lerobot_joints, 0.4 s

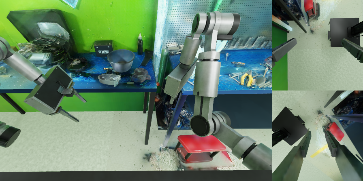R joints 166 -117 -75 -69 -33 140 -56, 509 -166 155, 1 1 -100, 79 -62 0, 28. L joints -136 -74 118 -118 -71 120 21, 462 229 147, -1 -43 -90, -100 3 -1, 92. Torso joints 649. Base. Head 0 46. Camera 142 -2 583, 70 0 -71, -1 -100 0
{"right_j1.pos": 165.9, "right_j2.pos": -117.0, "right_j3.pos": -75.0, "right_j4.pos": -69.2, "right_j5.pos": -33.4, "right_j6.pos": 139.9, "right_j7.pos": -56.2, "right_grip.pos": 31, "left_j1.pos": -135.8, "left_j2.pos": -74.2, "left_j3.pos": 118.1, "left_j4.pos": -118.4, "left_j5.pos": -70.9, "left_j6.pos": 119.6, "left_j7.pos": 21.0, "left_grip.pos": 100, "t1.pos": 649.5, "forward.pos": 0.0, "left.pos": 0.0, "turn_left.pos": 0.0, "pan.pos": 0.0, "tilt.pos": 45.7}

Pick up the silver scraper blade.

{"right_j1.pos": 165.9, "right_j2.pos": -117.0, "right_j3.pos": -75.0, "right_j4.pos": -69.2, "right_j5.pos": -33.4, "right_j6.pos": 139.8, "right_j7.pos": -56.2, "right_grip.pos": 30, "left_j1.pos": -135.8, "left_j2.pos": -74.1, "left_j3.pos": 118.1, "left_j4.pos": -118.4, "left_j5.pos": -70.9, "left_j6.pos": 119.7, "left_j7.pos": 21.0, "left_grip.pos": 100, "t1.pos": 649.5, "forward.pos": 20.3, "left.pos": 0.5, "turn_left.pos": 0.6, "pan.pos": 0.0, "tilt.pos": 45.7}
